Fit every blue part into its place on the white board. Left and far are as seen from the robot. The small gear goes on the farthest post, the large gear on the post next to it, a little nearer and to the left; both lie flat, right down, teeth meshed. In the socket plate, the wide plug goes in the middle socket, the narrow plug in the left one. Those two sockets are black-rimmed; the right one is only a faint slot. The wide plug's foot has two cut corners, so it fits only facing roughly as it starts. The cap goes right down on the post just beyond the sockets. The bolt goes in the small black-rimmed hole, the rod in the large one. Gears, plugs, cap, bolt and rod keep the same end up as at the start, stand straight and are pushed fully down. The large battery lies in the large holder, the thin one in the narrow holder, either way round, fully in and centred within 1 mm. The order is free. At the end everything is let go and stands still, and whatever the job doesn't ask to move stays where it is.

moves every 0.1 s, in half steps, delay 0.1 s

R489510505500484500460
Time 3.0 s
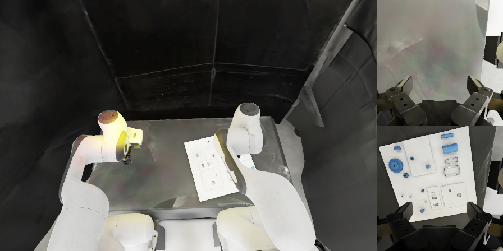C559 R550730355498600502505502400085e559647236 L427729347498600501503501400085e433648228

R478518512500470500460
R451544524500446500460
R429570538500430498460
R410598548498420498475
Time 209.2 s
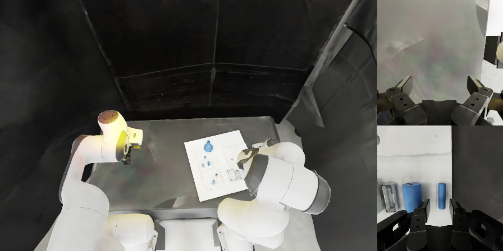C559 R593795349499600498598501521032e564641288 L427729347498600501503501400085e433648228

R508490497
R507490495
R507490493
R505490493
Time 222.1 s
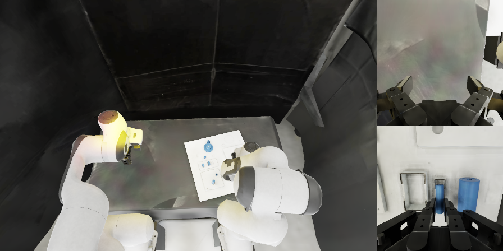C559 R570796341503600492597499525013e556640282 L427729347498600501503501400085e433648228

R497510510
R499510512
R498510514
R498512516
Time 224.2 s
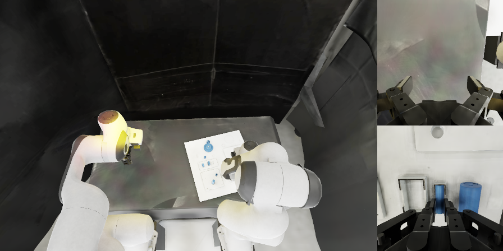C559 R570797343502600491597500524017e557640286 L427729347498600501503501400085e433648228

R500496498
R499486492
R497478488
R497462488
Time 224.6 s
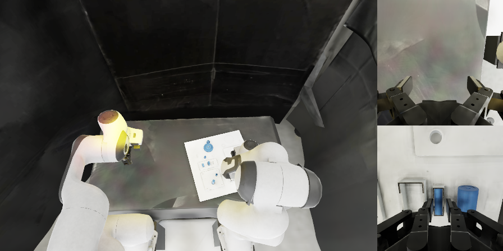C559 R570797344502600493597500524022e557640286 L427729347498600501503501400085e433648228

R497448488500500502500
R517436494506500503528
R534430500509498505528
R554450502509498505528
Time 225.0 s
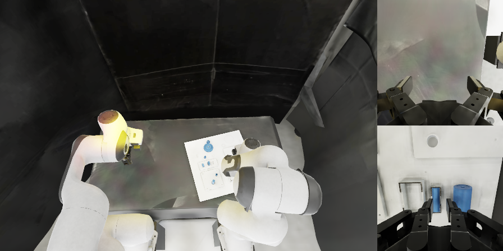C559 R572792346503600494597499523029e556639281 L427729347498600501503501400085e433648228

R566474502509498507514
R547500495505498507500
R531518492503498508500
R513520491501498506500
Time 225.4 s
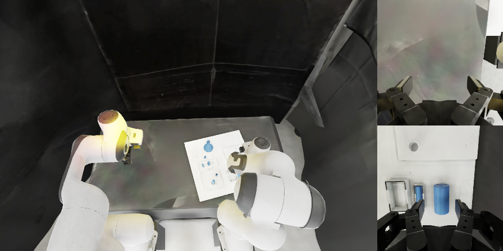C559 R580788348503600499597498523050e555639276 L427729347498600501503501400085e433648228

R501520490499498506500
R499516490497498506500
R499510490497498506500
R501506490497498506500
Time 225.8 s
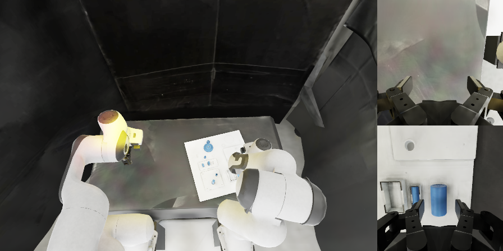C559 R581789348502600500597498524050e557639278 L427729347498600501503501400085e433648228

R501504492
R501504492
R501504492
R499504494
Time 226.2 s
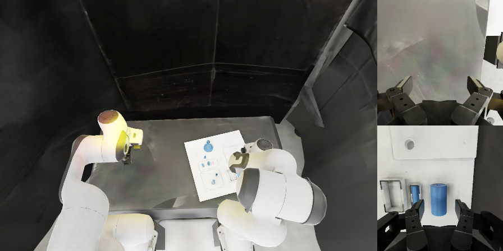C559 R582790347500600500597500524050e557639279 L427729347498600501503501400085e433648228

R497502496
R496500498
R496498500
R496498502
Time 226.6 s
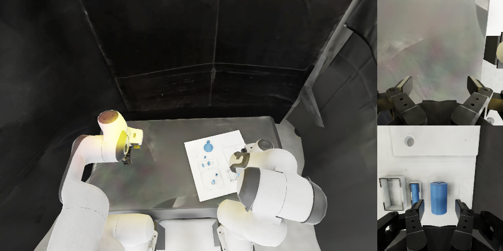C559 R582790346500600499597501524050e557639279 L427729347498600501503501400085e433648228

R498498502
R498496504
R498498502
R498498502
hold
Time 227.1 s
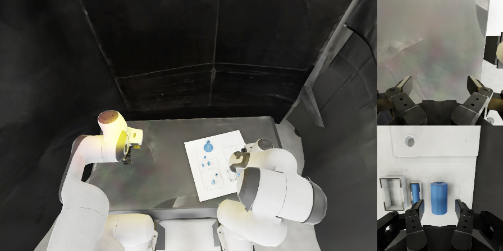C559 R581790347500600499597501525050e557639279 L427729347498600501503501400085e433648228

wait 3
R500508498
R498516498
R498518498
R498524500
R500526502
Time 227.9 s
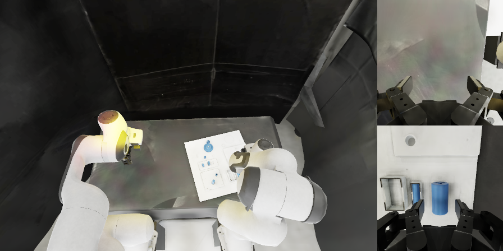C559 R581791346499600498597501525050e558639280 L427729347498600501503501400085e433648228

R500530502
R502530502
R502530502
R502528504
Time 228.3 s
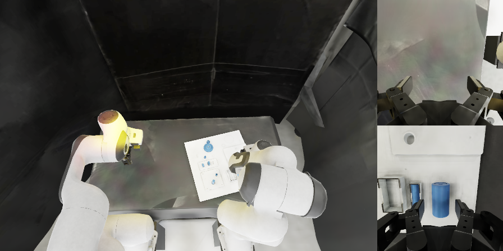C559 R581794346499600498597502525050e559640284 L427729347498600501503501400085e433648228

R503520504
R503514504
R503510506
R503508506
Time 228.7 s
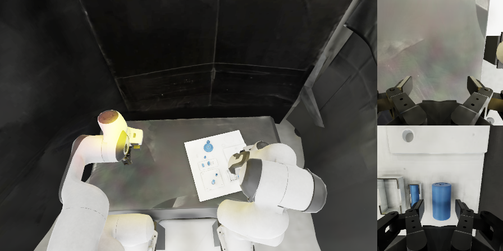C559 R581796346499600498597502525050e560640286 L427729347498600501503501400085e433648228

R503506506
R503508504
R502506502
R502504500
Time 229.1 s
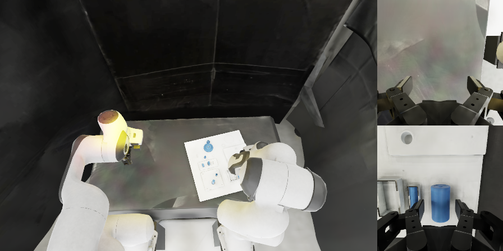C559 R581796346499600499597501525050e561640287 L427729347498600501503501400085e433648228

hold
hold
hold
hold
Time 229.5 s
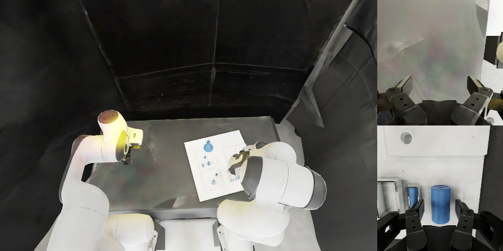C559 R581797347499600499597501525050e561641288 L427729347498600501503501400085e433648228

hold
hold
hold
hold
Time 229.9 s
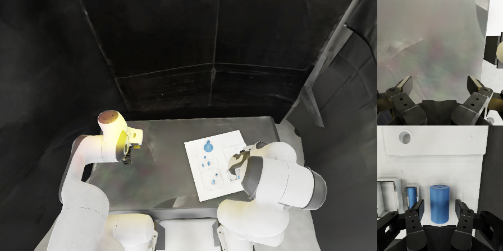C559 R581797347500600499597501524050e561641288 L427729347498600501503501400085e433648228

hold
hold
R498498500500498500460
R500498500500500500460
R500498500500500500460
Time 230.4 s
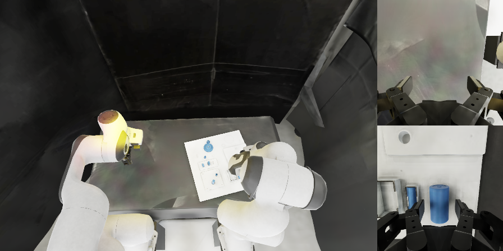C559 R581797346500600499597501524042e561641288 L427729347498600501503501400085e433648228

R500498500500500500466
R500488500500500500470
R500476500500500500470
R498460500498500500470
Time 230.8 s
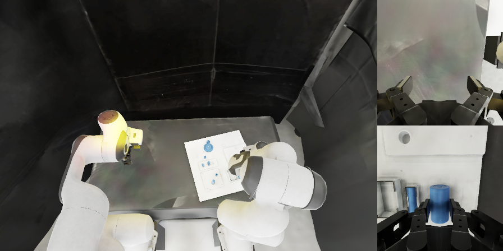C559 R581797347500600499597501524030e561640287 L427729347498600501503501400085e433648228

R496444498496500500490
R467430492492500499490
R437422486490500497490
R412438481490500497490
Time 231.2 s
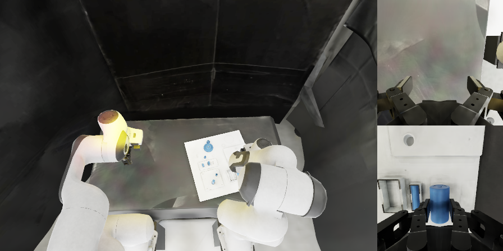C559 R580791347499600495597502524030e558640282 L427729347498600501503501400085e433648228

R400456480493500495490
R410476479494500497490
R418494474492502499490
R430504476492502503490
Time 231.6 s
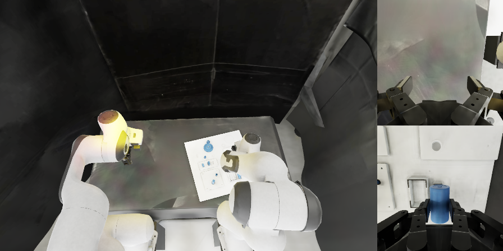C559 R568785345504599490597499526030e551639272 L427729347498600501503501400085e433648228

R438508479494502503490
R450506482495502505490
R459514485493504505490
R469518486493504505490
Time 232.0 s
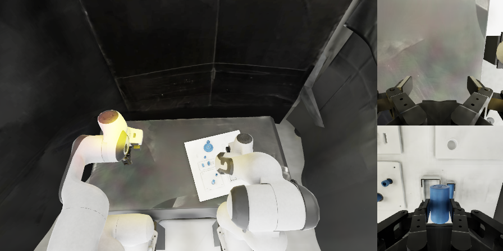C559 R562786344505599488596498527030e550639272 L427729347498600501503501400085e433648228

R473524489491504505490
R475528489491504505490
R479526493492504503490
R480526498494502503490
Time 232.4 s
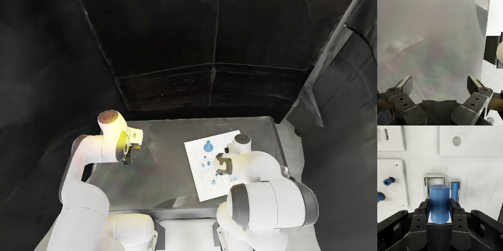C559 R561788342505599486597499526030e551639273 L427729347498600501503501400085e433648228

R484526502
R487522505
R491518505
R493512505
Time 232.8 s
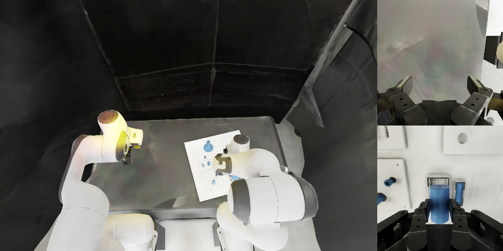C559 R560790342504599484597500525030e551639276 L427729347498600501503501400085e433648228

R493508505
R495508505
R495508505
R496508503
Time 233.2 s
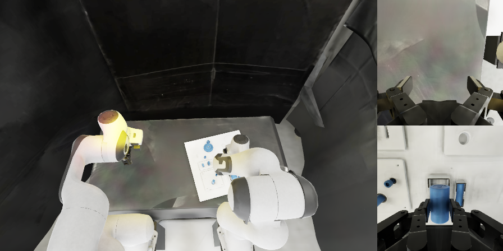C559 R560790342504599484597500525030e552639278 L427729347498600501503501400085e433648228

R496506502
R496504502
hold
hold
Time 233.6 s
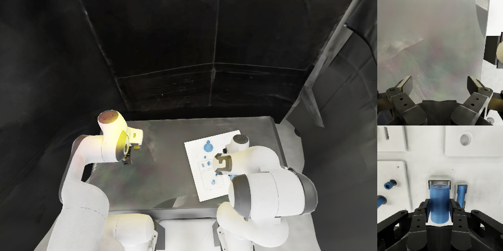C559 R559791342504599483597501525030e552639279 L427729347498600501503501400085e433648228

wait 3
R500500500
R500502500
R500504502
R500508502
R498512504
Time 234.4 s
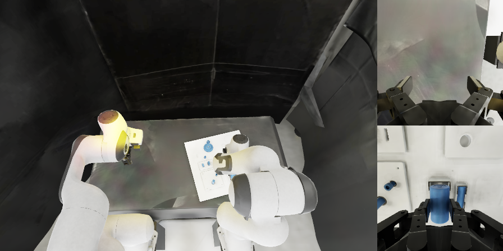C559 R559792343504599484597500525030e552639280 L427729347498600501503501400085e433648228

R498516504
R497516506
R497516508
R499516508
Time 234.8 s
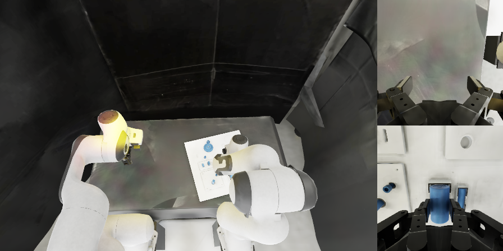C559 R559793343504599484597500525030e553640282 L427729347498600501503501400085e433648228

R499514508
R501514506
R501512506
R501510506
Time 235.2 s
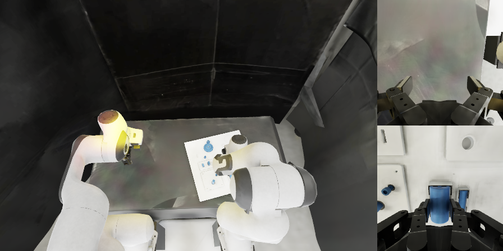C559 R558794344504599483597500525030e554640284 L427729347498600501503501400085e433648228

R501510506
R501508506
R501506506
R501506506
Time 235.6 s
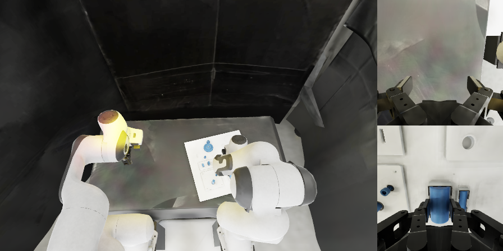C559 R559795343504598483597500525030e554640285 L427729347498600501503501400085e433648228

R501506506
R501506506
R501504508
R501500508
R501498508
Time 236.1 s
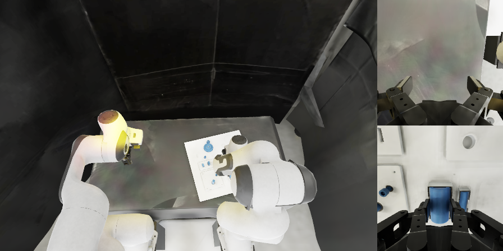C559 R559796343504598483597501525030e554640286 L427729347498600501503501400085e433648228

R501498508
R500498504502500500514
R500498500500500500514
R500498500500500500514
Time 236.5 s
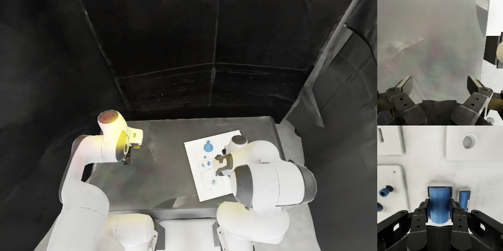C559 R559796343504598483597501525033e554640286 L427729347498600501503501400085e433648228

R500498498500500500509
R501488494
R501478492
R501464490
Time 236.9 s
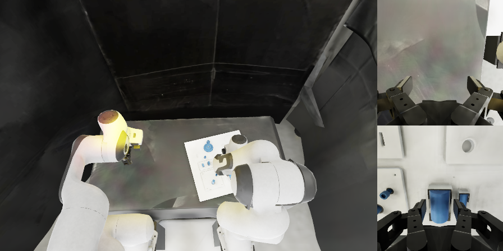C559 R558796345504599484597501525044e554640287 L427729347498600501503501400085e433648228

R501452488
R502436486
R500424486502500500500
R496398500508498503540
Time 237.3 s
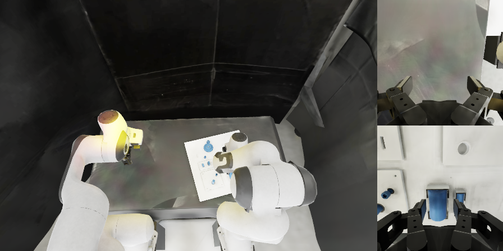C559 R559792346504598483597500524044e553640283 L427729347498600501503501400085e433648228

R490380513511498505540
R488364533511498505540
R486356547513498508528
R483362556513498510515
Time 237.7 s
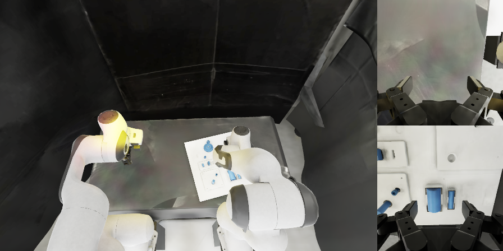C559 R560779352506599488597497524077e550639271 L427729347498600501503501400085e433648228

R481372558511496511500
R478394550511496511500
R477414540509496513500
R475436521509496513500
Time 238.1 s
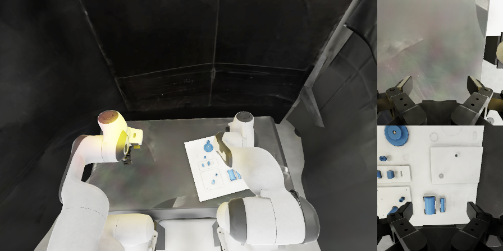C559 R561761364506600495597495523085e548639264 L427729347498600501503501400085e433648228

R477452507508496515500
R477468491505496513500
R476476481503494512500
R475482475501494510500
